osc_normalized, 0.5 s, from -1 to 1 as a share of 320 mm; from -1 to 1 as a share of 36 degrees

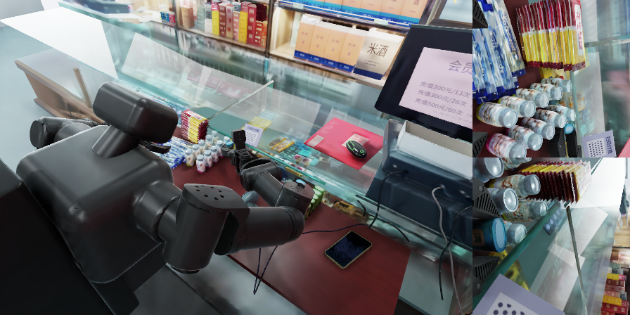R 569 157 63, 51 77 -38, 83 -55 0, 45. L 370 342 113, 78 -22 -59, -26 -97 2, 108. Camera -178 -465 866, 59 46 -67, 62 -78 0

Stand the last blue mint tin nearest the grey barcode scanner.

[0.000, 0.000, 0.001, 0.000, 0.000, 0.000, 0.18, 0.000, 0.000, 0.000, 0.000, 0.000, 0.000, -1.00]
